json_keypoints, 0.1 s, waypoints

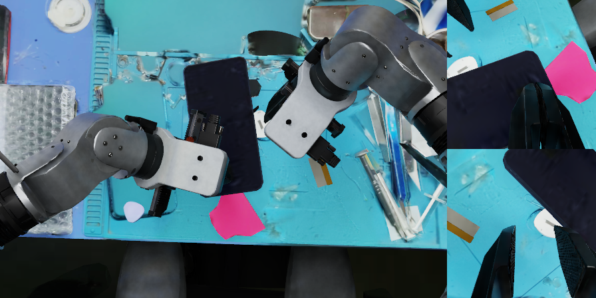R 220 -56 35, -35 41 -84, 62 78 11, 31. L 160 13 37, -18 -70 -69, -97 24 0, 0. Camera 146 1 715, 7 2 -100, 0 -100 -2
{"right": {"points": [262.8, -104.8, 136.3, 204.5, -75.9, 32.4, 236.2, -36.3, 38.1]}, "left": {"points": [181.1, 96.4, 119.9, 150.0, 15.1, 36.7, 169.4, 10.2, 36.6]}}

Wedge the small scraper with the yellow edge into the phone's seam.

{"right": {"points": [245.4, -98.1, 152.0, 192.9, -87.9, 41.5, 212.2, -40.2, 48.9]}, "left": {"points": [185.6, 105.0, 116.3, 163.0, 15.2, 39.3, 182.8, 12.7, 39.1]}}
